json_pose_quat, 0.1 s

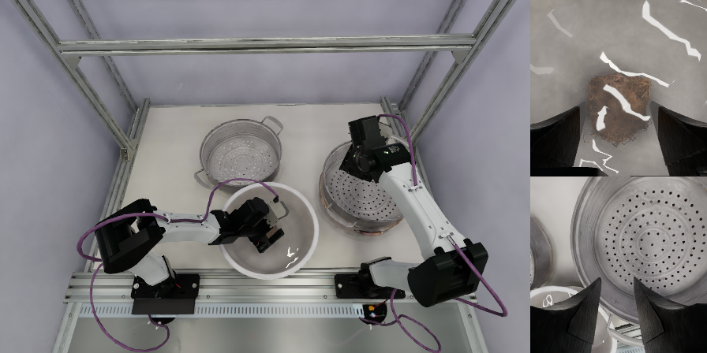R 293 -256 218, 58 -14 -80, -40 -91 -13, 40. L 173 5 29, 34 -56 -76, -86 -51 0, 84. Camera -165 -16 953, 51 2 -86, 1 -100 -2
{"right": {"position": [0.293, -0.256, 0.218], "rotation": [0.005, 0.925, -0.214, 0.314], "gripper": 0.040}, "left": {"position": [0.173, 0.005, 0.029], "rotation": [0.170, 0.815, -0.463, 0.303], "gripper": 0.084}}

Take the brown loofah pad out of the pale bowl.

{"right": {"position": [0.313, -0.225, 0.226], "rotation": [0.003, 0.912, -0.242, 0.330]}, "left": {"position": [0.174, 0.006, 0.027], "rotation": [0.168, 0.816, -0.464, 0.302]}}
